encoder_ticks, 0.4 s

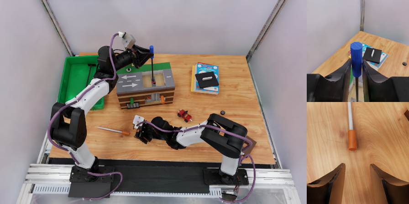R joints 63 106 42 39 -9 -9, 195 109 47, 27 86 -42, 96 -26 8, 42. L joints -17 97 74 34 43 -7, 447 47 343, 50 -86 14, -87 -50 1, 15. Camera -164 19 960, 51 1 -86, 2 -100 0
2760,3252,2525,2487,1942,1943,42,1858,3156,2890,2431,2534,1965,15

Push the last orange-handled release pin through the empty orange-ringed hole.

2738,3296,2577,2507,1855,1965,42,1858,3156,2890,2431,2534,1965,0
